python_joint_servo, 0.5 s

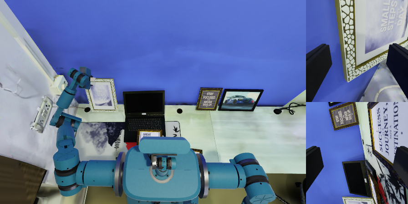R joints 70 -81 -15 66 -88 -120 46, 39 -238 93, 97 -20 -11, -7 20 -98, 72. L joints -140 -62 122 -97 -33 99 59, 661 505 369, 50 3 -86, -86 1 -50, 57. Camera -108 33 1328, 53 1 -85, 2 -100 1
right.servo_j([1.222, -1.406, -0.257, 1.148, -1.542, -2.101, 0.799])
right.gripper.move(0.072)
left.servo_j([-2.440, -1.077, 2.126, -1.691, -0.576, 1.732, 1.034])
left.gripper.move(0.057)

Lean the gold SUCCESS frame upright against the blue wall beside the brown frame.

right.servo_j([1.184, -1.615, -0.287, 0.433, -1.382, -2.078, 1.114])
left.gripper.move(0.058)
